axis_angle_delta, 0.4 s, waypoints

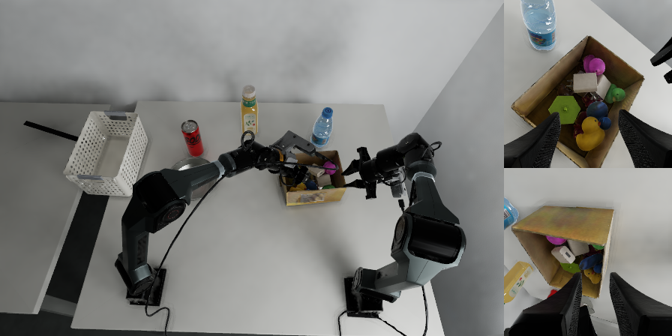R 287 -262 151, 16 48 -86, -96 -12 -25, 33. L 318 -118 142, 31 -59 -74, -69 -68 25, 68. Camera -167 -8 939, 52 3 -85, 5 -100 -1

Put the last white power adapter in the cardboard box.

right position: 0.6 -0.2 0.2; rotation: 0.09 -0.83 -0.55 2.1; gripper: 3.4
left position: 0.0 0.0 0.0; gripper: 6.7
